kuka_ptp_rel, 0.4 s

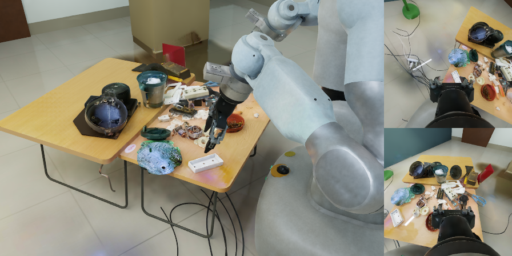R joints -64 40 5 125 78 -41 50, 423 -217 168, 60 8 -80, 12 -99 -1, 64. L joints 68 -53 -8 -133 -104 24 -87, 320 192 158, 37 -1 -93, 41 -89 18, 79. Camera 12 919 743, 36 -74 -57, -90 -44 0

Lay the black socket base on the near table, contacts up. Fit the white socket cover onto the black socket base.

R: PTP_REL {A1 11.87, A2 3.32, A3 -10.27, A4 -5.91, A5 7.27, A6 0.82, A7 7.52}
R: GRIP(56.0)
L: PTP_REL {A1 -23.81, A2 10.00, A3 24.31, A4 6.35, A5 -13.80, A6 -22.81, A7 0.31}
L: GRIP(74.6)
